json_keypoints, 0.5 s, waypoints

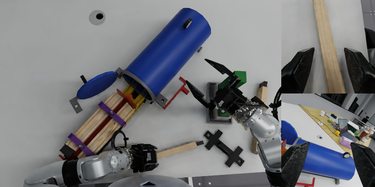R 294 -127 284, 73 68 -8, 64 -64 43, 60. L 111 -32 31, 2 -71 -70, -100 -4 1, 43. Camera 123 12 839, 23 -1 -97, -4 -100 0
{"right": {"points": [206.2, -208.7, 294.0, 268.4, -101.9, 267.3, 319.4, -152.9, 301.4]}, "left": {"points": [108.4, 53.8, 115.3, 79.7, -32.9, 31.4, 142.7, -30.2, 30.7]}}

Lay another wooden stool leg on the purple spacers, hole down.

{"right": {"points": [206.3, -208.7, 293.6, 268.3, -101.6, 266.9, 319.8, -153.2, 301.4]}, "left": {"points": [109.0, 47.3, 107.3, 80.2, -39.3, 23.1, 144.2, -36.5, 22.6]}}
